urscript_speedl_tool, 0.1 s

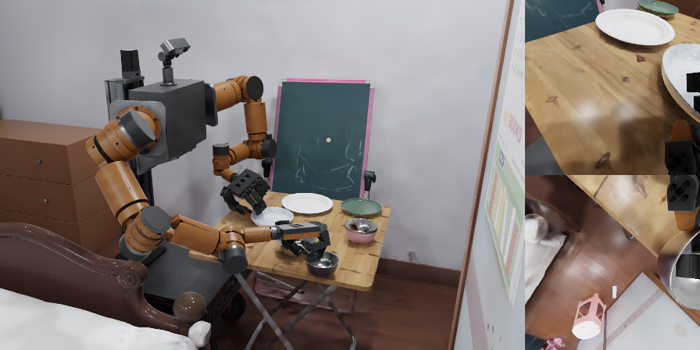R 173 817 1393, 16 99 -7, -90 17 40, 2, tips -99 -84 138, -84 -93 131, -51 -95 122, -37 -91 43, -19 -109 35. L -27 836 1811, 37 93 1, 84 -33 -42, 26, tips -97 81 142, -89 106 146, -63 119 140, -37 90 43, -18 109 35. Camera 862, 0 34 94, 100 0 0

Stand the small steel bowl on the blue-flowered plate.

speedl(in_tool([-0.002, -0.016, -0.094, 0.00, 0.00, 0.00]), a=5) # right
rq_move(252) # right
set_thumb([0.000, 0.000, 0.000]) # right
set_index([0.000, 0.000, 0.000]) # right
set_middle([0.000, 0.000, 0.000]) # right
set_ring([0.000, 0.000, 0.000]) # right
set_little([0.000, 0.000, 0.000]) # right
speedl(in_tool([0.017, -0.012, -0.094, 0.00, 0.00, 0.00]), a=5) # left
rq_move(213) # left
set_thumb([0.000, 0.000, 0.000]) # left
set_index([0.000, 0.000, 0.000]) # left
set_middle([0.000, 0.000, 0.000]) # left
set_ring([0.000, 0.000, 0.000]) # left
set_little([0.000, 0.000, 0.000]) # left
